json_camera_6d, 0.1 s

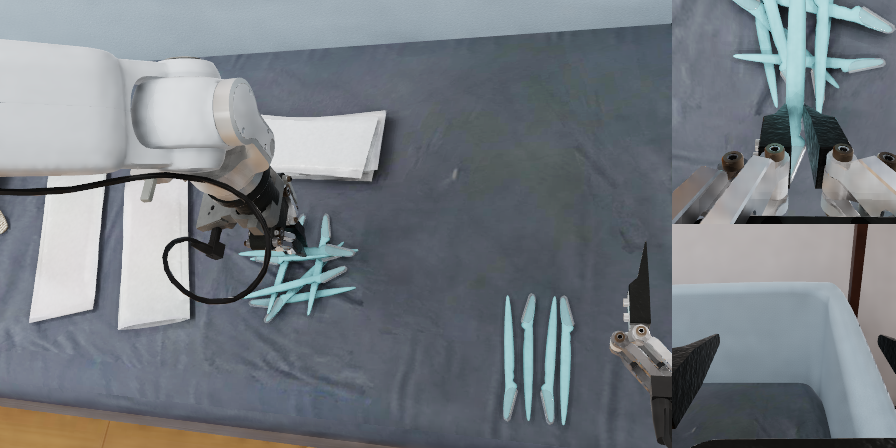R 254 13 476, 13 -91 39, 95 0 -31, 97. L -41 31 895, 32 44 84, 10 -90 43, 10. Camera 858, -30 -44 -84
{"right": {"position": [0.254, 0.013, 0.476], "rotation": [-0.277, -0.415, -0.866, 0.952, 0.002, -0.305], "gripper": 0.097}, "left": {"position": [-0.041, 0.031, 0.895], "rotation": [-0.942, 0.052, 0.332, 0.101, -0.898, 0.428], "gripper": 0.010}}

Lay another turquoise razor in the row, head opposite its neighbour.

{"right": {"position": [0.254, 0.013, 0.476], "rotation": [-0.277, -0.415, -0.866, 0.952, 0.002, -0.305], "gripper": 0.097}, "left": {"position": [-0.029, 0.031, 0.880], "rotation": [-0.930, 0.284, 0.234, -0.137, -0.858, 0.496], "gripper": 0.000}}
